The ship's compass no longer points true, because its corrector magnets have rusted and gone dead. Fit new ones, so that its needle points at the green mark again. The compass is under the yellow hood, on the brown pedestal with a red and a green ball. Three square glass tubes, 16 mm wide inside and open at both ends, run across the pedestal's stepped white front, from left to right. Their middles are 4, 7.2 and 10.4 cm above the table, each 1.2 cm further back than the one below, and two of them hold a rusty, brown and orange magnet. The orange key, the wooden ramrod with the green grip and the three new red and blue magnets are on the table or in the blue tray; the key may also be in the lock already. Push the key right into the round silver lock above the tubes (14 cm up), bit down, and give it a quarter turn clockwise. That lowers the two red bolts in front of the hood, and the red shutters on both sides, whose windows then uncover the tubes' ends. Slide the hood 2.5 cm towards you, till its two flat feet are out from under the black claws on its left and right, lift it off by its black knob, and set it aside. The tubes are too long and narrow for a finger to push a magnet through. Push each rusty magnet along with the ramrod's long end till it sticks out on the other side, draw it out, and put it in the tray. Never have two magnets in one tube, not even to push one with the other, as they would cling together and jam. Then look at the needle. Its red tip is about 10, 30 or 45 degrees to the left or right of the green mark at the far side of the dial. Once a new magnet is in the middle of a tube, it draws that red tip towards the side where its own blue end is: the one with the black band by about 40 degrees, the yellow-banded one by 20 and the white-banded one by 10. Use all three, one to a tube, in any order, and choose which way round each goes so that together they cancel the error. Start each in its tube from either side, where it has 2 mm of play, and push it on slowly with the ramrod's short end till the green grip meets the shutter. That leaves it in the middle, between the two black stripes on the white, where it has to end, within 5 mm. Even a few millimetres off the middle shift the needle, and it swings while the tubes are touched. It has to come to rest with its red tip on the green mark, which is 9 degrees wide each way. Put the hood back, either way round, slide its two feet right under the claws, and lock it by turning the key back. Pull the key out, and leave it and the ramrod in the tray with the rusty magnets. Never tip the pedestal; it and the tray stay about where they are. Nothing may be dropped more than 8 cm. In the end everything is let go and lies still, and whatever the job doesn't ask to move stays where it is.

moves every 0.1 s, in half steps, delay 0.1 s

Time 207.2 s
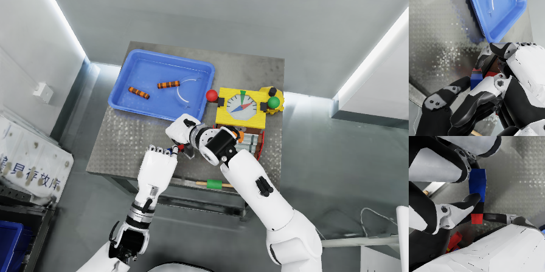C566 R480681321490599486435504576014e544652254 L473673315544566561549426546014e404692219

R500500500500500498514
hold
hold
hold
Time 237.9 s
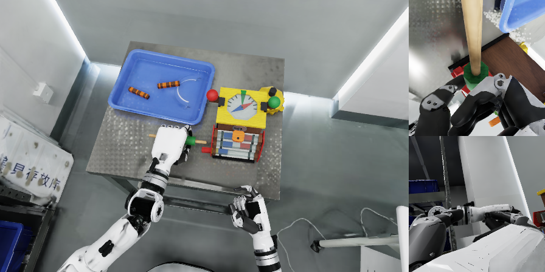C566 R516670283430441540536519591037e535691166 L485678326575559530513442581025e417689237

L450528497
L466586497
L493588493e499516447
L513552494e518512472
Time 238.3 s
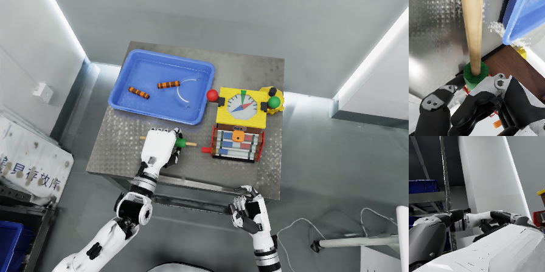C566 R516670283430441540536519591037e535691166 L478687325575559531513442580025e411691232

L516514498
L504506501
hold
hold
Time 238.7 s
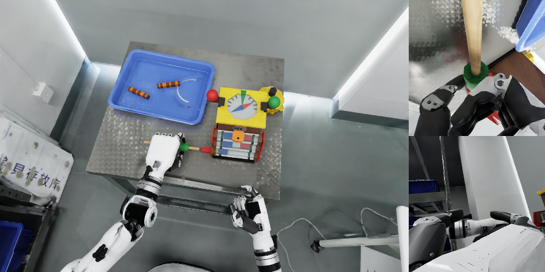C566 R516670283430441540536519591037e535691166 L481688325575558531512442580025e413692229

L504502501500500500490
L510504501500502502490
L512504500
L512498500
L514494500
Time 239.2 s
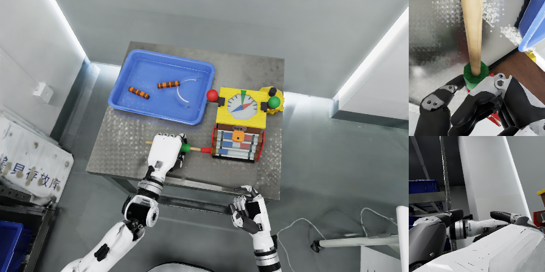C566 R516670283430441540536519591037e535691166 L482689325575559530514442580025e414692230

L512494500
L514496500
L514498500
L514496500
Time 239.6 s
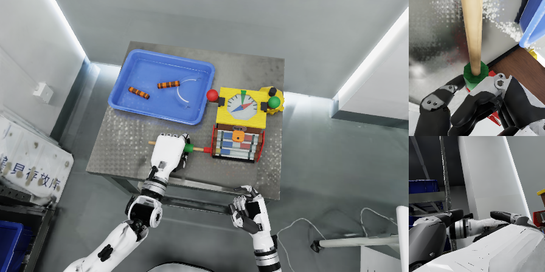C566 R516670283430441540536519591037e535691166 L485689324575559530514442580025e415691230

L514496500e501498510
L514498500e503496510
L514498500
L512496500
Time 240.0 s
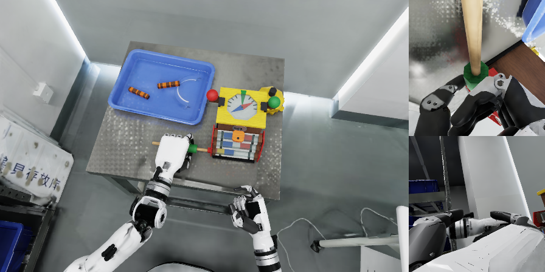C566 R516670283430441540536519591037e535691166 L488689324575559530514442580025e417691231

L516496500
L514498500
L514498500
L514498500
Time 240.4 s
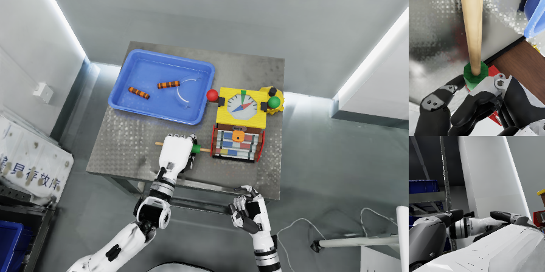C566 R516670283430441540536519591037e535691166 L490689324575559530514442580025e419691232

L514498500
L514498500
L514498500
L514496500
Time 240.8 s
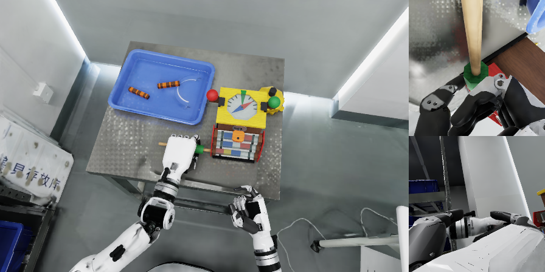C566 R516670283430441540536519591037e535691166 L493689323575559530514442580025e421691232

L514498500
L514498500
L512498500
L512496500
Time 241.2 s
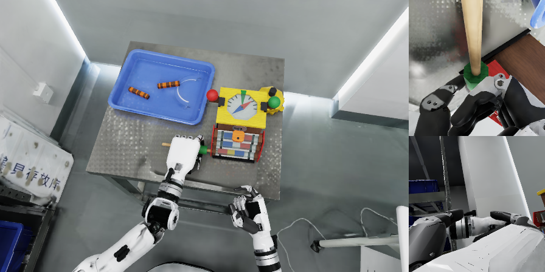C566 R516670283430441540536519591037e535691166 L495689323575559530514442580025e423691232

L514498500
L512498500
L510498501
L508498503
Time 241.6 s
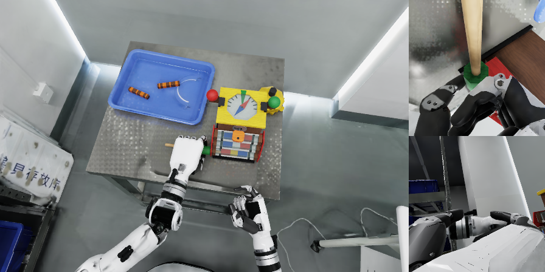C566 R516670283430441540536519591037e535691166 L497689323575559530514442581025e425691232

L508498501
L506498501
L504498501
L500500500
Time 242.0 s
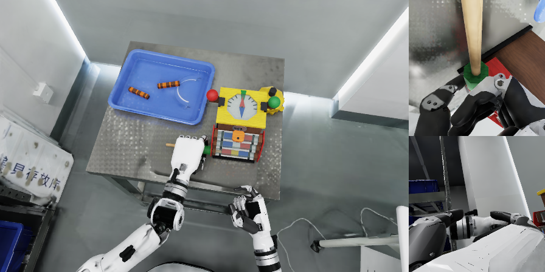C566 R516670283430441540536519591037e535691166 L498689323575559530513442581025e425691233

hold
hold
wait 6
L471500504
L440500508
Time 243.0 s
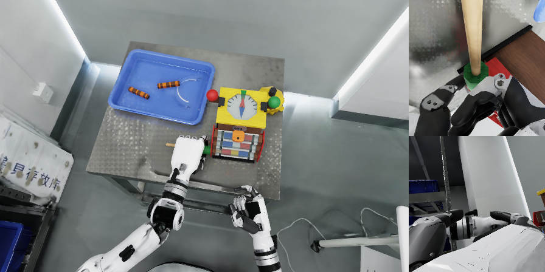C566 R516670283430441540536519591037e535691166 L498689323575559529514442580025e424691232

L430500513
L440500510
L463488517495496503490
L476474525491496505490
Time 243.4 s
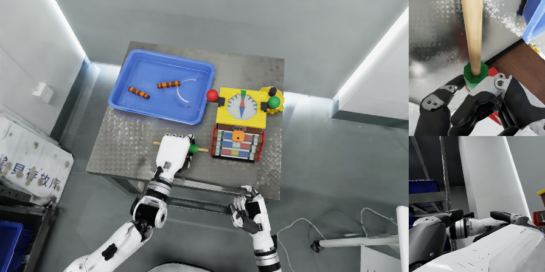C566 R516670283430441540536519591037e535691166 L486690324574561528514444582025e417690235

L479438554485494506490
L469418581477490509490
L462422614471484508490
L458442630463480507490
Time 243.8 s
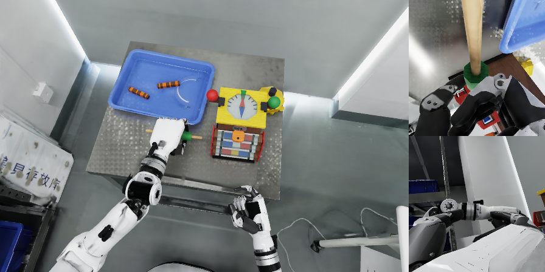C566 R516670283430441540536519591037e535691166 L481680338569570520513462591025e420681251

L456470633458476500490
L458484634458474494490
L465522610463476491490
L474542589471480488490
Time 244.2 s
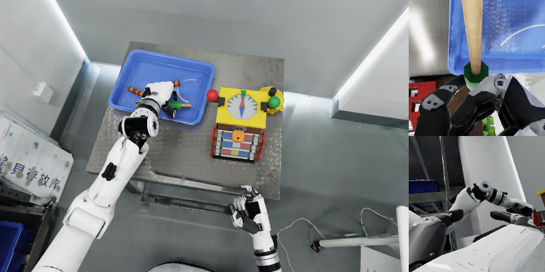C566 R516670283430441540536519591037e535691166 L473680362568573509497491600025e428664270

L485560550481488491490
L492560527491492495490
L499550510
L498538502
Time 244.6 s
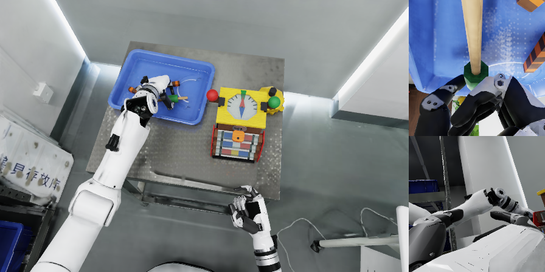C566 R516670283430441540536519591037e535691166 L471692370571571507491500600025e433657274

L498518500498500500521
L498512498498500500521
L498502500500498500517
L498500500500498500505
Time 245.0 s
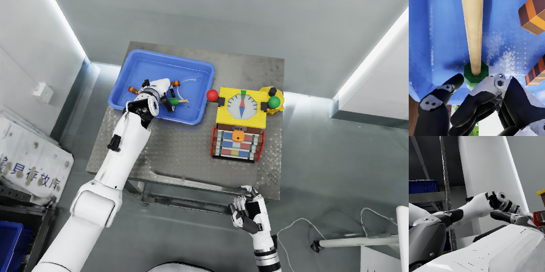C566 R516670283430441540536519591037e535691166 L471695370571571506491500600033e434657274

hold
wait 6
R524502517495502489500 L500464500
R548502535493504479500 L500426500
R577496555493506465500 L468398512
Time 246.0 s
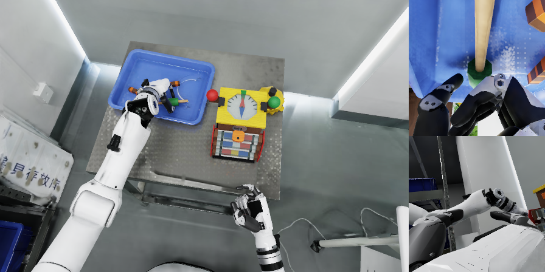C566 R519671285428445542538520590037e538690168 L471691369571570506490502600034e433656274

R592496569490506458500 L435394515
R598496578488506452500 L429420517
R594494581487506450500 L446440513
R595492586487508446500 L473470506
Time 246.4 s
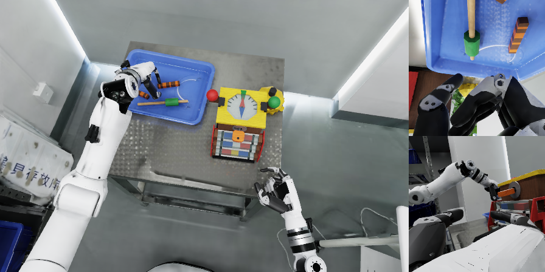C566 R538672300417475550548515586037e557687181 L459674371571571506490501600034e426650278

R595488590487508444500 L489486505
R588488597485508444500 L502496502
R583484602487508446500
R572478611489508448500
